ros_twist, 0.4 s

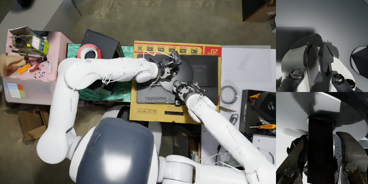R 375 -214 201, 42 32 -85, -82 54 -21, 31. L 449 -176 184, 27 -73 -63, -82 -52 25, 0. Camera 236 -35 1182, 5 3 -100, 25 -97 -2

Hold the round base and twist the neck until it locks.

right_twist: {linear: {x: -0.008, y: 0.011, z: -0.002}, angular: {x: -0.01, y: 0.00, z: -0.62}}
right_gripper: {position: 0.000}
left_twist: {linear: {x: 0.000, y: 0.000, z: 0.000}, angular: {x: 0.00, y: 0.00, z: 0.00}}
left_gripper: {position: 0.000}
